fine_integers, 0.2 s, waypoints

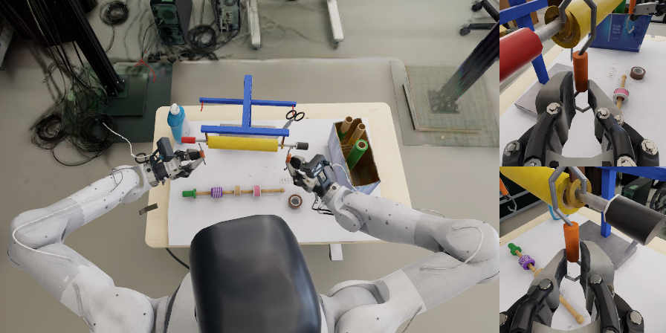R 445 -143 224, 69 72 -8, 72 -69 -9, 12. L 470 137 219, 36 -93 0, -93 -36 0, 12. Camera 8 -3 1213, 40 -1 -92, -2 -100 1
44459,-14288,22440,-18306,-6853,-16232,1235,47024,13657,21891,14796,-10079,14763,1195

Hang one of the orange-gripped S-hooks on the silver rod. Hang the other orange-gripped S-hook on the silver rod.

45000,-14293,22173,-18317,-6845,-16213,0,47855,13626,21908,14785,-10076,14766,0
